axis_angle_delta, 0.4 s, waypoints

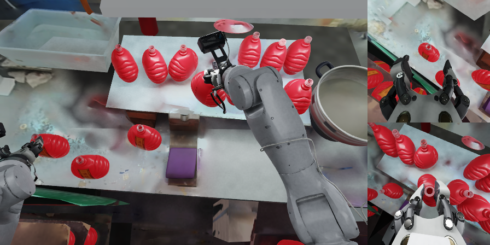R 690 -43 315, 67 32 -67, 42 -91 -1, 23. L 462 527 237, 63 39 -67, 53 -85 0, 79. Camera 245 39 923, 40 0 -92, 1 -100 0

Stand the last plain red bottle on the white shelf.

right position: 2.1 1.5 -2.2; rotation: -0.41 0.89 0.20 0.3; gripper: 0.0
left position: 0.0 0.0 0.0; gripper: 8.0
